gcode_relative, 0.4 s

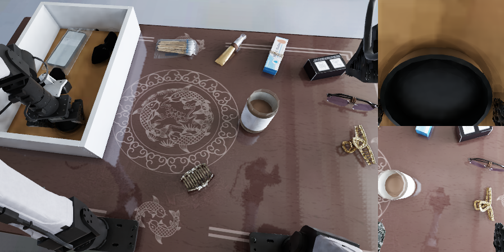R 276 -274 309, 44 0 -90, 0 -100 0, 94. L 280 393 20, -2 -2 -100, 18 -98 1, 94. Camera 48 -11 571, 40 7 -91, 9 -100 -4

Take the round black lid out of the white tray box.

T2 G91 G1 X0.5 Y0.3 Z-0.2 A0.1 B-0.2 C0.0 S94.0
